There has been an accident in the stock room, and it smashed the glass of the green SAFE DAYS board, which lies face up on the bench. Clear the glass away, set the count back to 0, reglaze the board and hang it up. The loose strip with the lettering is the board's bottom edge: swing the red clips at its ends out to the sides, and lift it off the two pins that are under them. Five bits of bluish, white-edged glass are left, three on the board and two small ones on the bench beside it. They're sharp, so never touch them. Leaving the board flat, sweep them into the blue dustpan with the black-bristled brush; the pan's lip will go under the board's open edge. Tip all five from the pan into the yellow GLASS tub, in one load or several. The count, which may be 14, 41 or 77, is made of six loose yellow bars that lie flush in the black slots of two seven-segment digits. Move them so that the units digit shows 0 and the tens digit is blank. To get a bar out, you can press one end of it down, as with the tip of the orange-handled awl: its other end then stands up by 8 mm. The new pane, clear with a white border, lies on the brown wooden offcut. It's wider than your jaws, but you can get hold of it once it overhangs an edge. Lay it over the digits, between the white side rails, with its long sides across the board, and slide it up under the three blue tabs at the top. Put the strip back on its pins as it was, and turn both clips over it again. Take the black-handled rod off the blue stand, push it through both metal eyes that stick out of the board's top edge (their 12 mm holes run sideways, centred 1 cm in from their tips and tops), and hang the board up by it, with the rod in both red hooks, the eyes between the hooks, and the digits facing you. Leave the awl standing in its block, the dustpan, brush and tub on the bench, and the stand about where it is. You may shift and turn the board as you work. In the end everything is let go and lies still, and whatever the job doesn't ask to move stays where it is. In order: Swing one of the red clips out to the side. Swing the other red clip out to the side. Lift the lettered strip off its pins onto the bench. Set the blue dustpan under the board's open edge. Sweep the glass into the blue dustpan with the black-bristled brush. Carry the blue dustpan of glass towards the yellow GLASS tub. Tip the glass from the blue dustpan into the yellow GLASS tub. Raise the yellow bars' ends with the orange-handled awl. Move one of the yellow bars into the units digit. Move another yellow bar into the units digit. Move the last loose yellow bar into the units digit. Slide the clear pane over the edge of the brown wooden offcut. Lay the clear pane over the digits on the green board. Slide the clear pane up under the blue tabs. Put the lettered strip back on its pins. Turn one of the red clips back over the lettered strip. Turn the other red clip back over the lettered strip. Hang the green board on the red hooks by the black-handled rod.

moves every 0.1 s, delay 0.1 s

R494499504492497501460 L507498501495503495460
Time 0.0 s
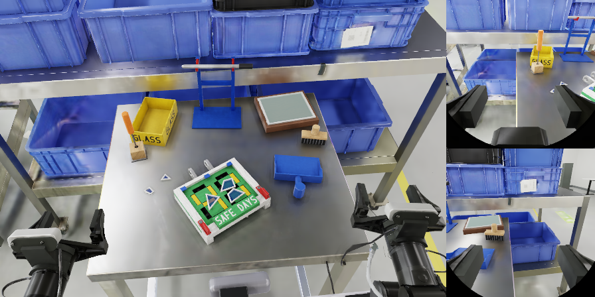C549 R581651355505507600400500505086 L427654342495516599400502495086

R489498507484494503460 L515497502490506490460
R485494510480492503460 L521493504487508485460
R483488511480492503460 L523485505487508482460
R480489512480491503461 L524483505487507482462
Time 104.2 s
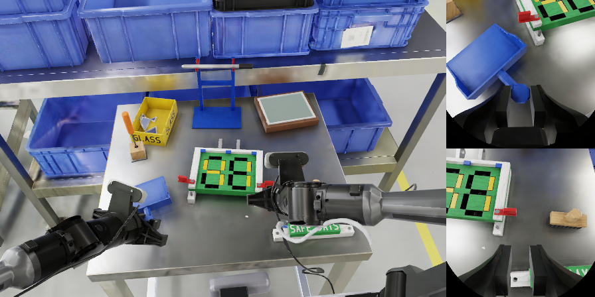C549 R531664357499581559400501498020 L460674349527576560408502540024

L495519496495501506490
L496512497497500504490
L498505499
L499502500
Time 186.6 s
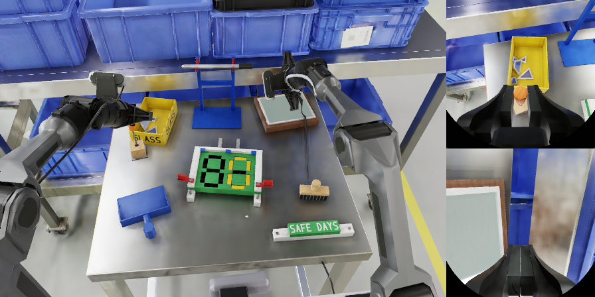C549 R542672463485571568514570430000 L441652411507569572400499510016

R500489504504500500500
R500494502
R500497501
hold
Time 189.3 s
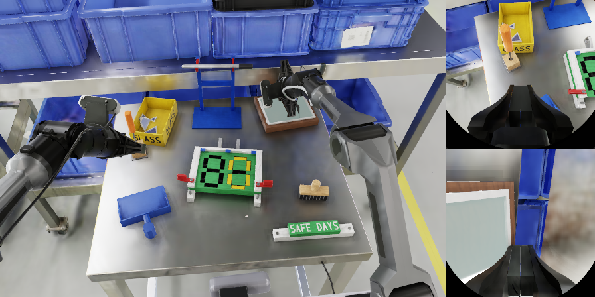C549 R541680465485569571514572432000 L444651382512577563402498520000

R503533483494500499500 L517531461486513502500
R504536477493500499500 L518531459486514502500
R504538477491500499500 L515526467489511502500
R504541475491501498500 L512519474492509502500
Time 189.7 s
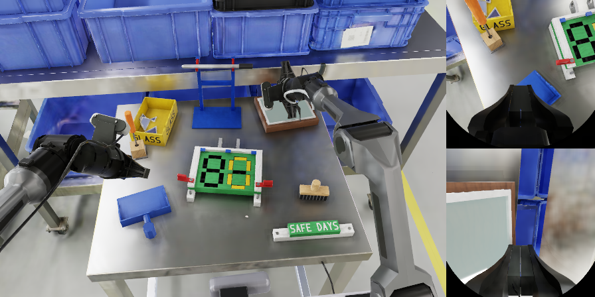C549 R541679463484566573514575435000 L448658371518583552406499534000

R505544471490501498500 L510513478495508501500
R505547467489501498500 L508511483495506501500
R506548465489500498500 L506511488495504500500
R507551463487500498500 L505511491494502500500
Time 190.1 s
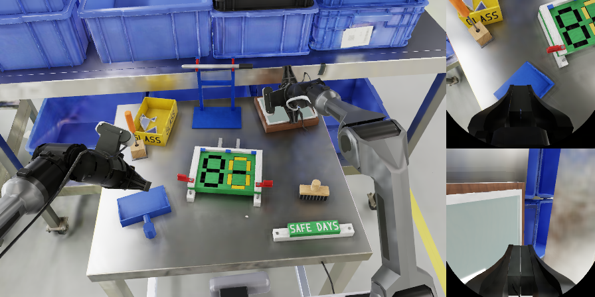C549 R542679459484565575513576437000 L450659367520584551409497541000

R508553462487500497500 L504512492494501500500
R506540473486501498500 L504512492494501499500
R505526483485502498500 L504511493494501499500
R504514490485502498500 L504510494495501499500
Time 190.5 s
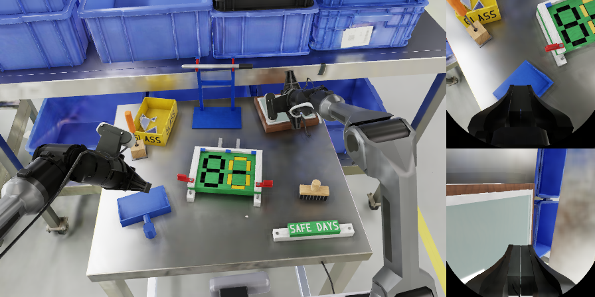C549 R543679454484565574514576437000 L451659366521584550409498542000

R502501494487501498500 L502508496496500500500
R500493499492500499500 L501506498
R500488500494499499500 L501503499
R500488498495499499500
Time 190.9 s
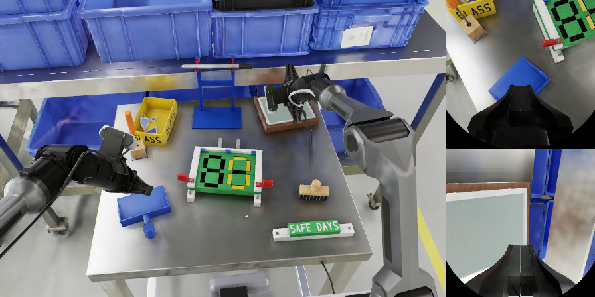C549 R543674454486571569514571431000 L452661365521586547409500542000

R513491502500501497540
R526493507506503495540
R535493511509504494540
R542491513512504493540
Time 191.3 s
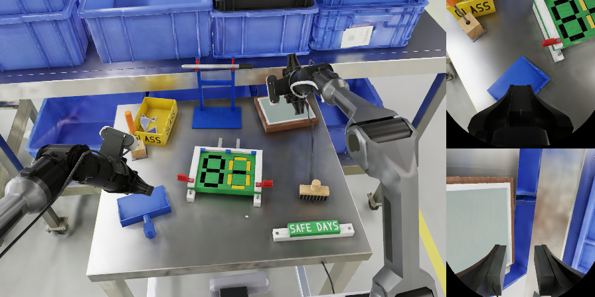C549 R545668456487568572515573434038 L452662365521586546409500542000

R543488512514504493540
R534491509511503495524
R531489506513500495508
R531487504515498494500
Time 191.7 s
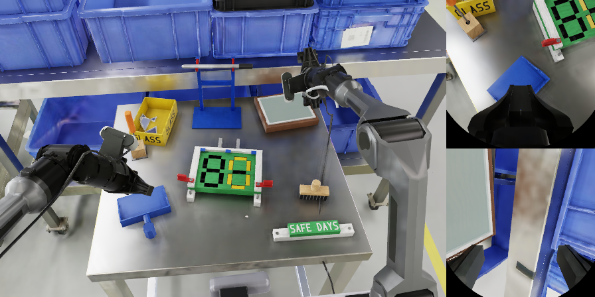C549 R557662460494556582517582445084 L452662365521586546409500542000

R529488498515494495500
R525491493515491496500
R514500484511487498500
R506508477508484500500
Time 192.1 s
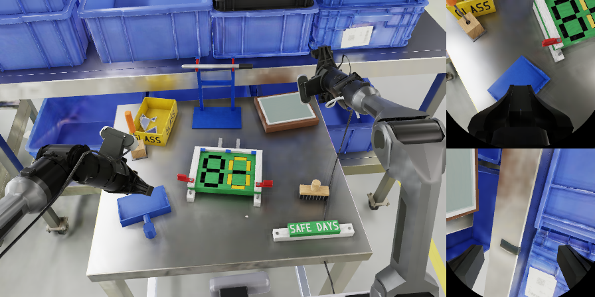C549 R566655459488539591525590465084 L452662365521586546409500542000

R497517469503482503500
R492524465499482505500
R494522474497488505500
R493524474495490505500
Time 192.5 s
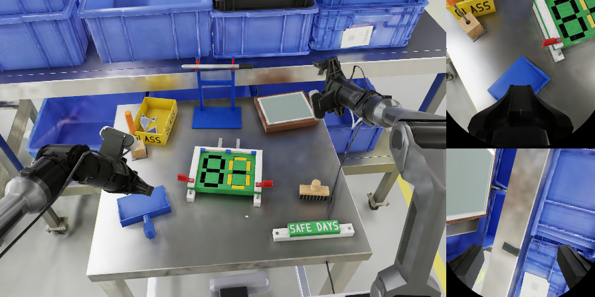C549 R564657450470534589529592474084 L452662365521586546409500542000

R493527471494490506500
R494528472493492507500
R494530470491492508500
R493530467490492508500
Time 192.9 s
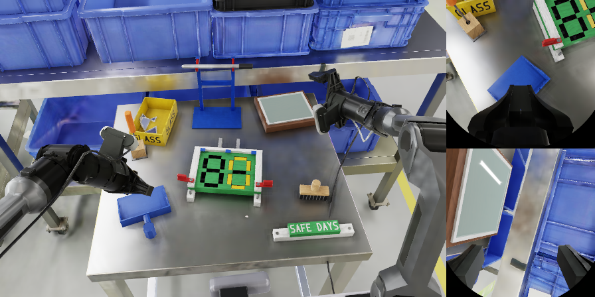C549 R560660440456535583529593476084 L452662365521586546409500542000

R493530468490493508500
R492527468490493508500
R493524470491493508500
R494521472491494508500
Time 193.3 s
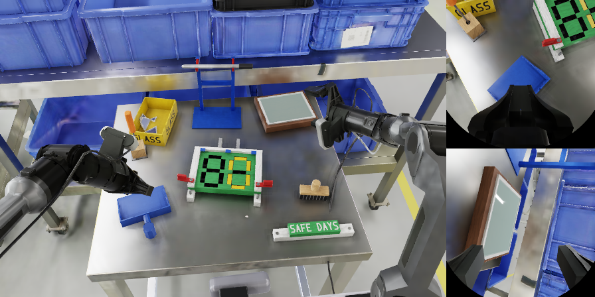C549 R556664429444537574527593474084 L452662365521586546409500542000

R496520477491496507500
R500519486492499506500
R501523495494501504500
R501526501495502503500
